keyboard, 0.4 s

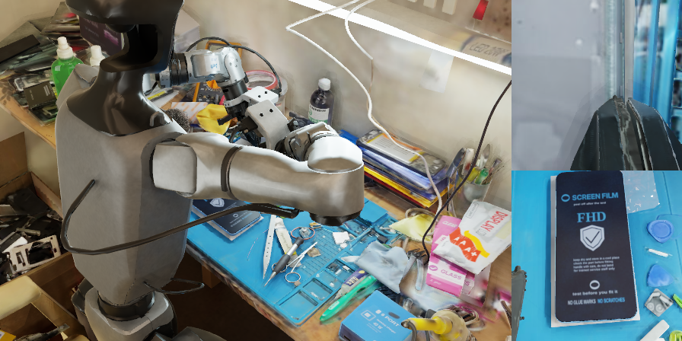R -1 607 772, -50 65 57, 76 2 65, 79. L 3 717 988, 37 87 -33, -65 -2 -76, 1. Camera 752, 0 63 78, 100 0 0

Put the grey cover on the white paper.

L> d1 f7 x1
